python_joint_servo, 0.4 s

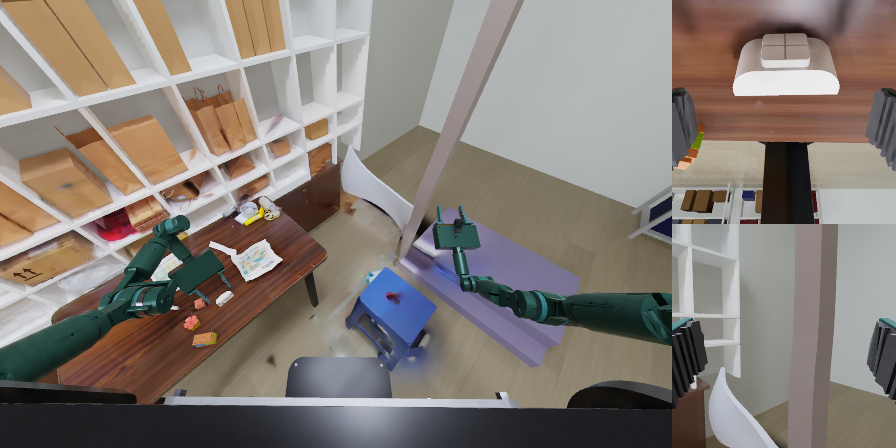R joints -71 75 114 -11 -9 -76 12, 677 -452 244, 94 0 33, 0 -100 1, 80. L joints 48 74 -106 -35 -21 103 -41, 400 475 68, -33 -37 -87, 73 -68 1, 80. Torso joints 10. Base. Camera 61 1 891, 64 1 -77, 1 -100 -1
right.servo_j([-1.234, 1.312, 1.981, -0.200, -0.163, -1.320, 0.205])
right.gripper.move(0.080)
left.servo_j([0.830, 1.299, -1.845, -0.613, -0.364, 1.791, -0.710])
left.gripper.move(0.080)
torso.move(0.010)
base.move(0.000, 0.000, 0.000)

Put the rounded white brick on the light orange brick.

left.servo_j([0.822, 1.297, -1.846, -0.584, -0.364, 1.777, -0.710])
